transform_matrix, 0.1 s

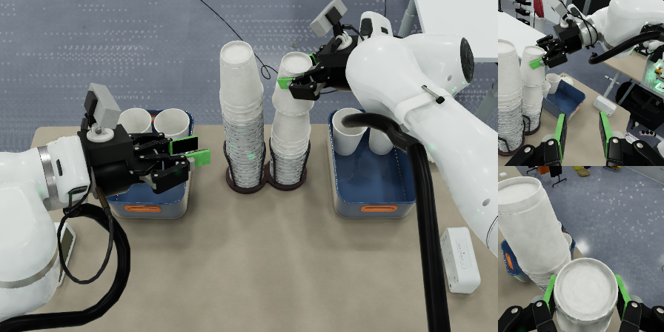R 680 -81 363, 48 72 -50, 84 -55 0, 68. L 426 84 455, 41 -87 -26, -81 -48 33, 44. Camera 0 -4 1058, 55 1 -83, 0 -100 -2
right matrix: 0.272 0.836 0.477 0.680 0.421 -0.548 0.722 -0.081 0.865 0.004 -0.501 0.363; gripper: 0.068
left matrix: 0.410 -0.814 0.411 0.426 -0.076 -0.480 -0.874 0.084 0.909 0.327 -0.258 0.455; gripper: 0.044

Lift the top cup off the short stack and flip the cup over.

right matrix: 0.275 0.836 0.475 0.669 0.424 -0.549 0.720 -0.083 0.863 0.003 -0.505 0.405
left matrix: 0.410 -0.814 0.411 0.426 -0.075 -0.479 -0.874 0.084 0.909 0.328 -0.258 0.455
